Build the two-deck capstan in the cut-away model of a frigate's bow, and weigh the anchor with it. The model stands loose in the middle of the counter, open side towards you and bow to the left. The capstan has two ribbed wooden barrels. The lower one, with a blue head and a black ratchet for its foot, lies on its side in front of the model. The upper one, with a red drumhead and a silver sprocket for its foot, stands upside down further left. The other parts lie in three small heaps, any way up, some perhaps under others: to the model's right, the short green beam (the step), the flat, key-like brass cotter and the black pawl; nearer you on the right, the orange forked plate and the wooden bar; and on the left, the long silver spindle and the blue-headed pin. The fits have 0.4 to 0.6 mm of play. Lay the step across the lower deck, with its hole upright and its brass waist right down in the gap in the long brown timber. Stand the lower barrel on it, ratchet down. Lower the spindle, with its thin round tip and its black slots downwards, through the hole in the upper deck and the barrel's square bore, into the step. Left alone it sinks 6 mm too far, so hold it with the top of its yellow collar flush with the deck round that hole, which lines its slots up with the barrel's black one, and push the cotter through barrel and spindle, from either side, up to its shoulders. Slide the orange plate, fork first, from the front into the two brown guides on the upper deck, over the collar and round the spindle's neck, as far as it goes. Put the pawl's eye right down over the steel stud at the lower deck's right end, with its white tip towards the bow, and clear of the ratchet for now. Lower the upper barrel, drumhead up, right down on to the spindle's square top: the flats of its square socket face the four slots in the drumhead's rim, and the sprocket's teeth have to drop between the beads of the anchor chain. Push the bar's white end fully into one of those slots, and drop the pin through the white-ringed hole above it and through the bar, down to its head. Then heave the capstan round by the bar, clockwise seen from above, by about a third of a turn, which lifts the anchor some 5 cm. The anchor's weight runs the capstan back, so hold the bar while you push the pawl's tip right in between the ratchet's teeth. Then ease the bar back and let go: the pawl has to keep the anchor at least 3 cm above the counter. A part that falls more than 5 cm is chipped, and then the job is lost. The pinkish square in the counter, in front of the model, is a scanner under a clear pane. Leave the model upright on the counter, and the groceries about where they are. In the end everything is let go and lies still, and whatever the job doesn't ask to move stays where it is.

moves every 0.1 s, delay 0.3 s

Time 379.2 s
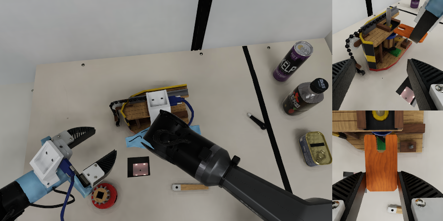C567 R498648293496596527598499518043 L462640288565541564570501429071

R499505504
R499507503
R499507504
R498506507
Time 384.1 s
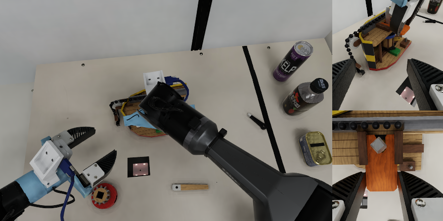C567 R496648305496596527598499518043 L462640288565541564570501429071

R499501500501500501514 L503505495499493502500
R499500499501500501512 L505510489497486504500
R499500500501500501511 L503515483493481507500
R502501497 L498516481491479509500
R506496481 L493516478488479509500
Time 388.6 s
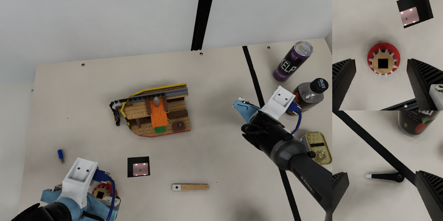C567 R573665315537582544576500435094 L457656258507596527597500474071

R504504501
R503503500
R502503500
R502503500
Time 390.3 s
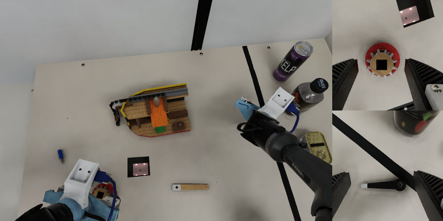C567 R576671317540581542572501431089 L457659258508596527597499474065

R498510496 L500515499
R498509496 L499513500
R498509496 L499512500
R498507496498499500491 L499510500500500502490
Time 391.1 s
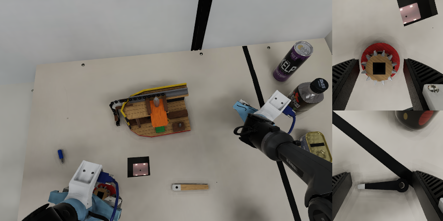C567 R575675317540581542572501431083 L458663258509596527597498475058

R498503496 L498506499
R499503496499499500460 L499505499500501501460
R499503496499499500460 L500503500500501501460
R499502497500500500460 L500502500500500500460
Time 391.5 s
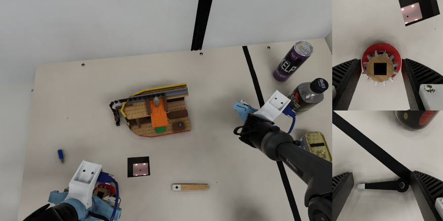C567 R575675317540581542573500431080 L457664258508596527597499475055

R499502497500500500460 L500502500500500500460
R499502498500500500460 L500502500500500500460
R500502498
R500502498
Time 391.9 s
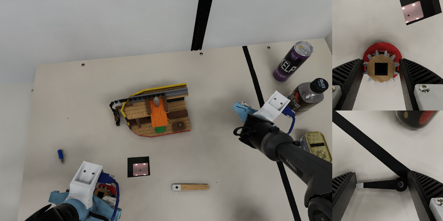C567 R575675317540581542573500432072 L457665258507596527597500475048

R500502498
R500501498
R500501498
R500501499
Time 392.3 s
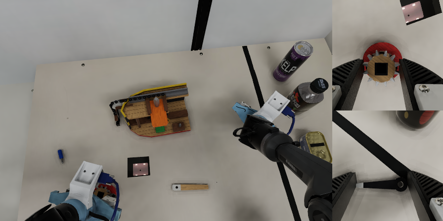C567 R575675317540581543573500432072 L457665258507596527597500475048

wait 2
R498488499
R496474499500498501490
R484472496500491500490
R474471496502484498490
R466476496503479497490
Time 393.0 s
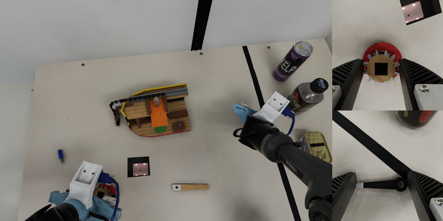C567 R574675315539582542573500432072 L457665258507596527597500475048

R463480495504477498490
R461482496504476499490
R458482497505475499490
R457481498505474499490
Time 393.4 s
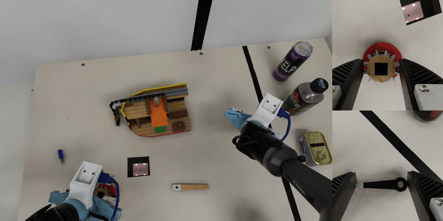C567 R566670311531583546583500445072 L457665258507596527597500475048

R456481498505474500490
R457480498506474499490
R456481497506475500490
R456481496505475500490
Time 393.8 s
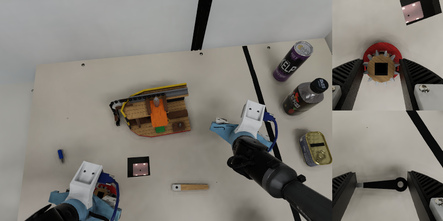C567 R553668307518582554595500468072 L457665258507596527597500475048

R456481497505475500490
R455480496505475500490
R455480496506475501490
R454480496506475501490
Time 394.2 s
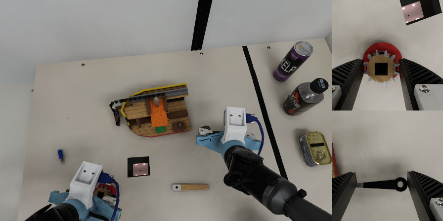C567 R540666303503581558600501495072 L457665258507596527597500475048

R454480496506475501490
R453480495506475501490
R452478497506475502490
R454478510506480503490
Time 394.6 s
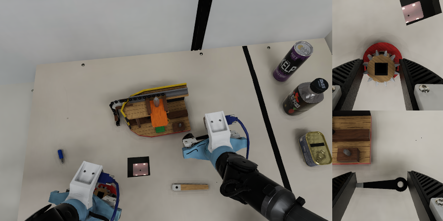C567 R526664299487581558598500522072 L457665258507596527597500475048

R459480520506485503490
R469483522505491502490
R477486523505495502490
R483488524504497502490
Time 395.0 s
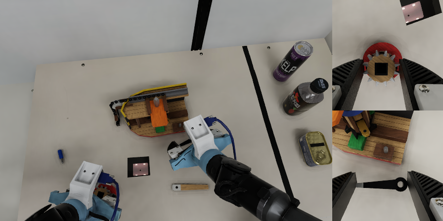C567 R514663296473580554590501544072 L457665258507596527597500475048

R485488524504498502490
R487487524504499502490
R488487521504499502490
R491489518505499502490
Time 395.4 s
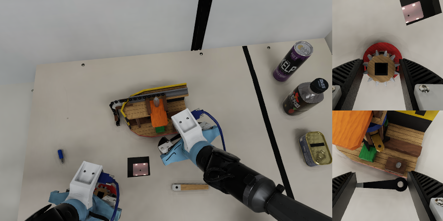C567 R508663300470580552587500549072 L457665258507596527597500475048

R492491516504499502490
R493493515504500502490
R494494514504499502490
R494491514505500502490
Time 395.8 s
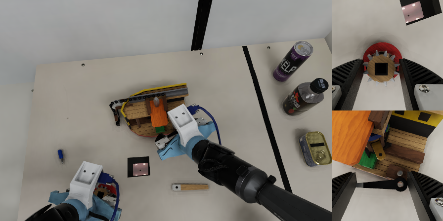C567 R506664303470580552587501550072 L457665258507596527597500475048

R494489513505499502490
R495488511504499502490
R494487511505498501490
R494487511505498501490
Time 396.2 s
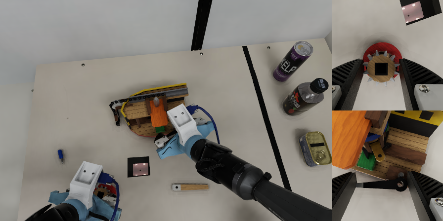C567 R506666304470580552587501549072 L457665258507596527597500475048

R494487511504499502490
R494487510504498501490
R494488509504498501490
R495489508503499502490
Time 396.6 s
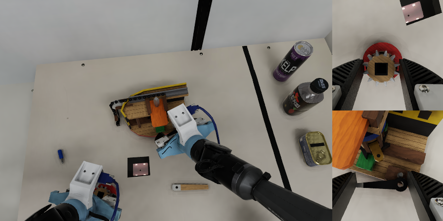C567 R506666304470580552587501549072 L457665258507596527597500475048

R495491505502499502490
R496494503
hold
R505505496
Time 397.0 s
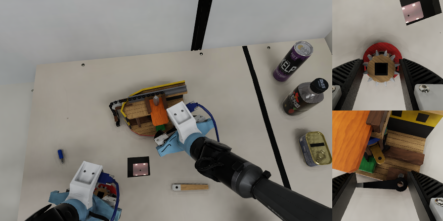C567 R505664306469578554587500550072 L457665258507596527597500475048

R506506495498502499490
R506506495
R505505496
R503504497
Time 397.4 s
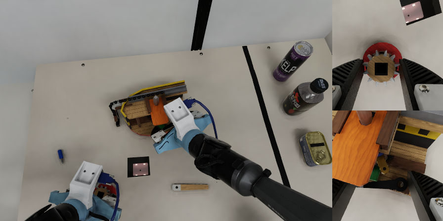C567 R503662308466576555586500552072 L457665258507596527597500475048

R502502498
R502501499
hold
hold
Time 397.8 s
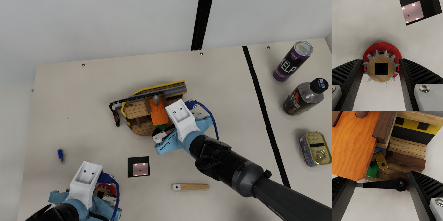C567 R504663307467577555586501550072 L457665258507596527597500475048

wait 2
R500500503
R500500506
R500499508
R500499510
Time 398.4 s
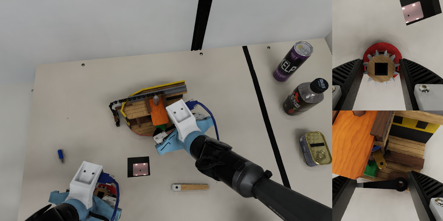C567 R504663307468577555586500550072 L457665258507596527597500475048

R499499509
R498500506
R498501505
R499501505
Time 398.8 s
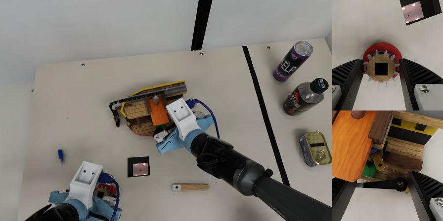C567 R505662308468577554586500551072 L457665258507596527597500475048

R499501504
R499500504
R499500502
hold
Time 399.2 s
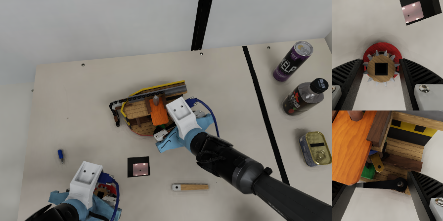C567 R505663308468578554586500551072 L457665258507596527597500475048

hold
hold
R499501499
R499502498499500500490
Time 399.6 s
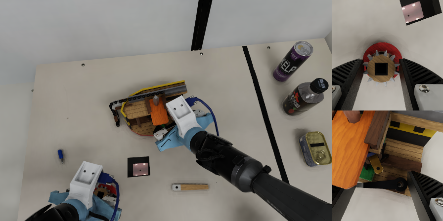C567 R505663309468578554586500550072 L457665258507596527597500475048

R499504498
R499506498499500499490
R499506499
R499506499499499499490
R499505498
R499505498
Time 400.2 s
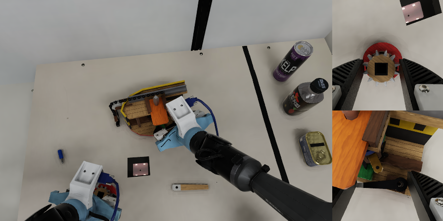C567 R505664309469578554587500550072 L457665258507596527597500475048

R499504499
R499503498
R500502498
R500501498
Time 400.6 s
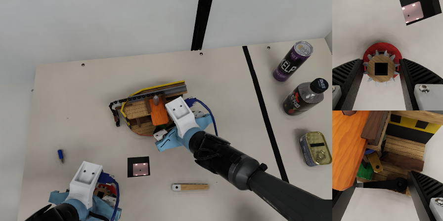C567 R504665309469579553586500550072 L457665258507596527597500475048

R500502498
R500502498
R500502498
R500501498
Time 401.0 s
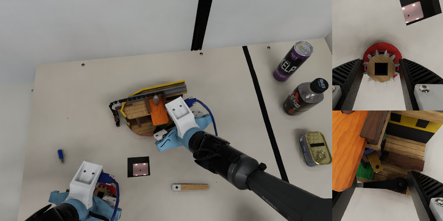C567 R504665309469579553586500550072 L457665258507596527597500475048

hold
hold
R500504499
R500507499
